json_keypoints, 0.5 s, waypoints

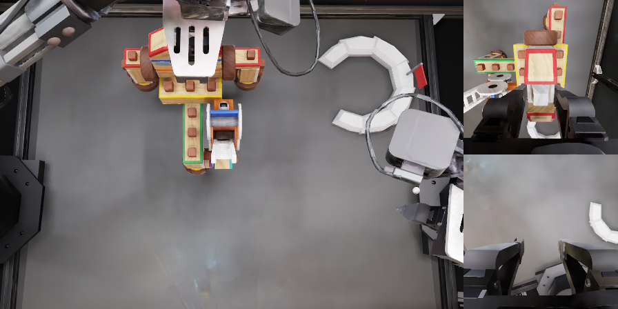R 17 -218 287, 2 25 -97, 92 -38 -8, 39. L 212 50 265, 0 2 -100, 100 1 0, 31. Camera 3 0 712, 14 0 -99, 0 -100 0
{"right": {"points": [14.6, -248.7, 402.8, -10.3, -207.1, 289.1, 44.4, -229.6, 284.3]}, "left": {"points": [212.0, 47.5, 384.5, 237.3, 50.7, 264.5, 186.2, 50.0, 264.6]}}

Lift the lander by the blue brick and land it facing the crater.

{"right": {"points": [14.2, -248.8, 402.8, -10.6, -207.4, 289.1, 43.9, -229.8, 284.4]}, "left": {"points": [197.7, 58.1, 398.5, 207.2, 61.8, 278.5, 188.4, 55.0, 278.5]}}
